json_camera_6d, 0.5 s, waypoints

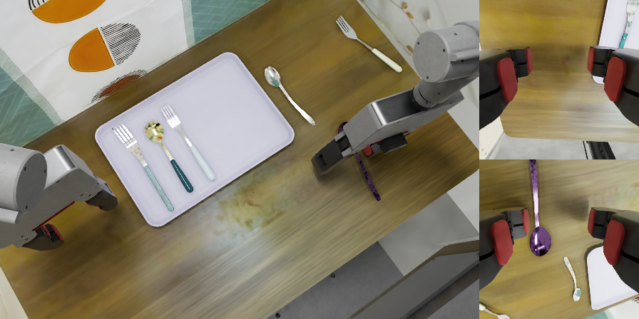R 231 -7 1031, -22 32 92, -90 30 -31, 106. L -310 114 924, 0 24 97, 83 -54 14, 106. Camera 1032, 0 -25 -97
{"right": {"position": [0.231, -0.007, 1.031], "rotation": [0.373, 0.901, -0.221, -0.902, 0.297, -0.314], "gripper": 0.106}, "left": {"position": [-0.310, 0.114, 0.924], "rotation": [-0.560, -0.804, 0.199, 0.829, -0.542, 0.140], "gripper": 0.106}}

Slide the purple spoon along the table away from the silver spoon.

{"right": {"position": [0.221, 0.000, 1.030], "rotation": [0.375, 0.900, -0.223, -0.901, 0.298, -0.314], "gripper": 0.106}, "left": {"position": [-0.310, 0.114, 0.924], "rotation": [-0.560, -0.804, 0.200, 0.828, -0.542, 0.140], "gripper": 0.106}}
